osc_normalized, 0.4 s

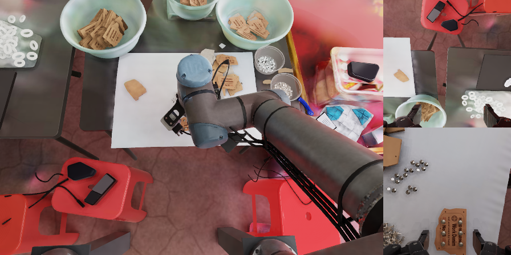R 450 -78 40, 1 0 -100, -99 -16 -1, 64. L 374 373 418, 45 2 -89, -2 100 1, 87. Camera 178 -44 768, 32 -5 -95, -3 -100 4

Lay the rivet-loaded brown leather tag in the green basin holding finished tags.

[-0.002, 0.000, -0.031, 0.000, 0.000, 0.000, -0.47, 0.000, 0.000, 0.000, 0.000, 0.000, 0.000, -0.99]
